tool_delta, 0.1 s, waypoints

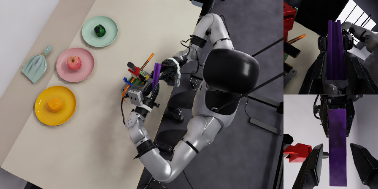R 57 740 299, -68 -32 -66, 67 -63 -39, 43. L 50 749 271, 44 -3 90, 73 -57 -37, 25. Camera 972, 0 96 30, 100 0 0

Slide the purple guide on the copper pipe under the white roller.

R499500500500500499457 L500500500501500501475
